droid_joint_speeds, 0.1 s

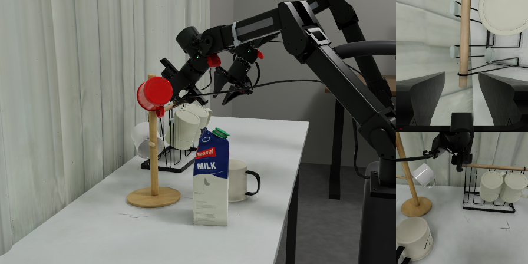R joints 0 117 89 -30 -7 121, 511 -233 179, 51 12 -85, 77 -50 40, 45. L joints -24 137 121 -28 -4 -105, 589 10 217, 66 -26 -70, -72 1 -69, 43. Camera 75 1302 465, 31 -92 -24, -95 -32 0

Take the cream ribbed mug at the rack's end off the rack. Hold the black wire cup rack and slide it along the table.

[0.00, 0.00, 0.00, 0.00, 0.00, 0.00, 0.46, 0.00, -0.01, -0.01, 0.01, 0.00, 0.00, 0.49]
